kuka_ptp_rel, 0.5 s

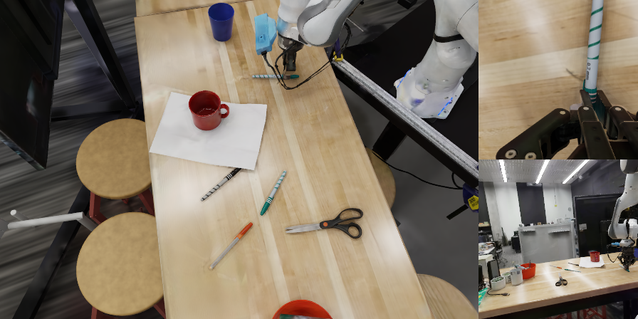R joints -21 4 -30 -153 18 154 155, 260 -319 14, 7 8 -99, -67 -73 -11, 12. Camera 863 129 896, -30 -33 -89, -74 67 0

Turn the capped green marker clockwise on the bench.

PTP_REL {A1 0.19, A2 0.16, A3 -0.17, A4 0.06, A5 0.12, A6 -0.06, A7 -0.10}
GRIP(0.4)
